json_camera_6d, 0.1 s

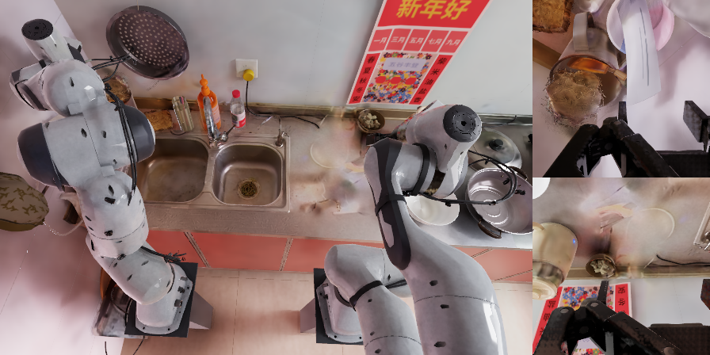R 347 -97 873, 1 0 100, -100 -4 1, 88. L -652 -298 1064, -28 19 94, -79 51 -34, 58. Camera 1112, 2 -49 -87
{"right": {"position": [0.347, -0.097, 0.873], "rotation": [-0.044, 0.999, 0.005, -0.999, -0.044, 0.006], "gripper": 0.088}, "left": {"position": [-0.652, -0.298, 1.064], "rotation": [0.545, 0.838, -0.014, -0.792, 0.509, -0.337], "gripper": 0.058}}

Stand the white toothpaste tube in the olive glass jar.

{"right": {"position": [0.347, -0.097, 0.873], "rotation": [-0.044, 0.999, 0.005, -0.999, -0.044, 0.006], "gripper": 0.088}, "left": {"position": [-0.649, -0.302, 1.069], "rotation": [0.545, 0.838, -0.026, -0.793, 0.505, -0.342], "gripper": 0.058}}
